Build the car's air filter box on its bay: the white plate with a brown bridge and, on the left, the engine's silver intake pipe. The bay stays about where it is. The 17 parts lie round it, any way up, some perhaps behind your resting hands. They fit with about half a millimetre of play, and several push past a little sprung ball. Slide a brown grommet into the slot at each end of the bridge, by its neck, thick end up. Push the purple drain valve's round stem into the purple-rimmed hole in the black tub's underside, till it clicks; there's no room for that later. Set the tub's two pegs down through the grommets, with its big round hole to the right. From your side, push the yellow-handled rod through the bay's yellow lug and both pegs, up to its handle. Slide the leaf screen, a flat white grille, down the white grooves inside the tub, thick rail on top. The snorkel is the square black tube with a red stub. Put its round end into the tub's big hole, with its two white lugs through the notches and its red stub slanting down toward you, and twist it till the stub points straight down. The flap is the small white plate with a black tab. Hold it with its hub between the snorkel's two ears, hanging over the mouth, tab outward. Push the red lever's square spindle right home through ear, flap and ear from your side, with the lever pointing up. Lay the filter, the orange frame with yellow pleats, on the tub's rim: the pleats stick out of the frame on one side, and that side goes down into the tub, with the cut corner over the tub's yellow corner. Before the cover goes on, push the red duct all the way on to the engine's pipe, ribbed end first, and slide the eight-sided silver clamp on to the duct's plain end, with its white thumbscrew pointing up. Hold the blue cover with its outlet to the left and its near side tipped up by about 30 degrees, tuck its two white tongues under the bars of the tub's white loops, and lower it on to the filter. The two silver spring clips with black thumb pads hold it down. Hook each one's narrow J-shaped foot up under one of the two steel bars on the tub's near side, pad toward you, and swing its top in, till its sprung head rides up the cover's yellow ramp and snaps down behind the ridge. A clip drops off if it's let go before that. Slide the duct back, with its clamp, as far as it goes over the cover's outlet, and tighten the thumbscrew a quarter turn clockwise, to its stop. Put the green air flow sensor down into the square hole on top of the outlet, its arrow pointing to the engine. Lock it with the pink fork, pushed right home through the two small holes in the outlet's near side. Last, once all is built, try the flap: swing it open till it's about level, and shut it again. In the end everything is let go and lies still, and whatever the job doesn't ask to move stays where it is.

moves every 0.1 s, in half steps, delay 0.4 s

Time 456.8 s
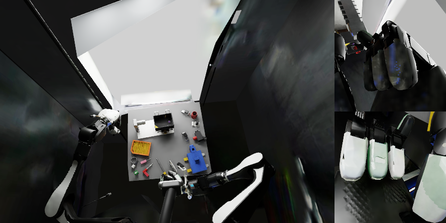C564 R494787289479593531587503550028 L430748347559580490503511599019

R498522501
R495518504
R495516504
R495514504
R496514501
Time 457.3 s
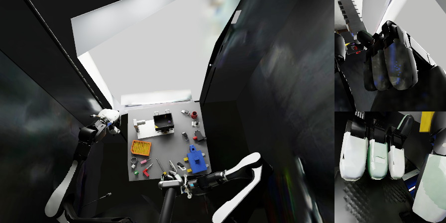C564 R494791289480593530587503549028 L430748347559580490503511599019

R497516502
R497512500
R498508501
R501506502
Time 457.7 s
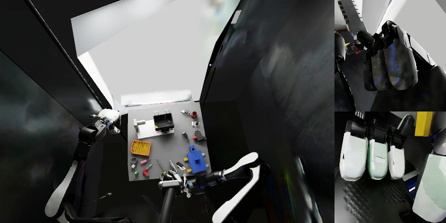C564 R493794290480593530587502549028 L430748347559580490503511599019

R501506502499500498474
R503506500499500498474
R502504499499500498486
R500502497499500498491
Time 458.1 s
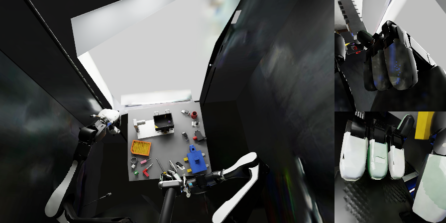C564 R492794291478593531587504550028 L430748347559580490503511599019

R502504499499500498491
R502504499500500500491
hold
hold
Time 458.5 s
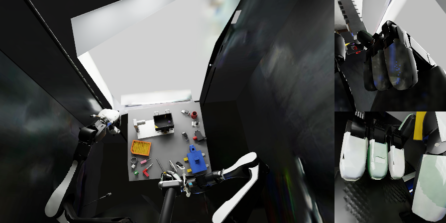C564 R492794291479593530587503550013 L430748347559580490503511599019

hold
hold
R498480504 L522502489503496488500
R496458508501500502492 L542504479507492472500
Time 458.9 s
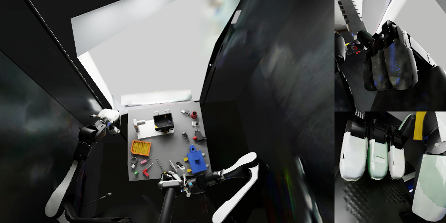C564 R492794291478593530586504550012 L430748347559580490503511599019

R499440526504504502492 L551506471509492468500
R501430542504508505492 L543508470504490469500
R504444562506516508492 L537508472502492473500
R504460575507522510492 L536508475502494476500
R505476569503522508492 L530508480500496480500
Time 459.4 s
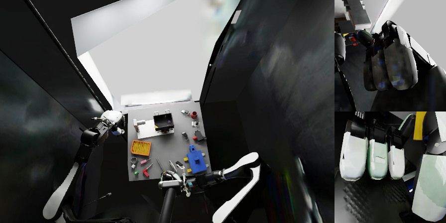C564 R492790292479593529587504549012 L439748344572569495500507600019

R500486570503520508492 L534508479499498478500
R497492575502520509492 L540506480496496475500
R497496560500516507492 L530506483497498482500
R506510551501516504492 L536508481496500481500
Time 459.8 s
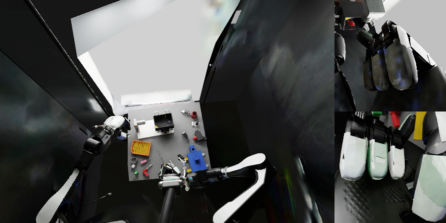C564 R493783302479592533592507539012 L446749340583556499497506600019

R517528552501520502492 L550508480494498472500
R513524538500516500492 L538508484496500481500
R514532509501510494492 L534510482494500482500
R515538494504508492492 L540506480491498472500
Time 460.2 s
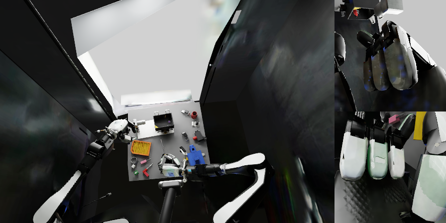C564 R494782316480591537596510526012 L454750337592540500496510599019

R509546498500506493492 L548508477490500467500
R501542512 L546514475490502470500
R495516514 L543510477489500468500
R494498509 L543510477487500470500
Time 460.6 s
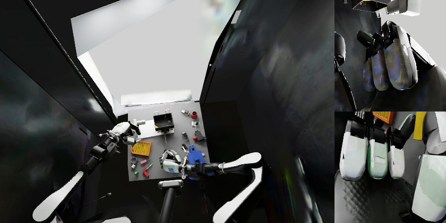C564 R497787321486590540598507518012 L460750334597525501495514599019

R495494504 L540510483487500470500
R498496504 L536510485489500468500
R498498504 L534512485489498468500
R500496503 L535512483487498470500
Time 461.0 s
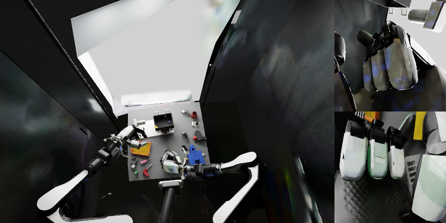C564 R498794321489591539599505516012 L468751330600503502498523597019

R500496503 L534510485487500470500
R500496503 L536510485487500467500
R498496501 L532510486487500467500
R498496501 L534510485486500468500
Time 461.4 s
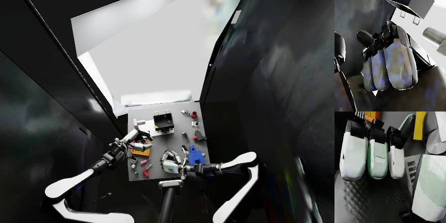C564 R498794321489591539599505516012 L476752326597478504503532595019

L521510492492500483500
L518508491492500483500
L518504494492498479500
L518506494493498480500
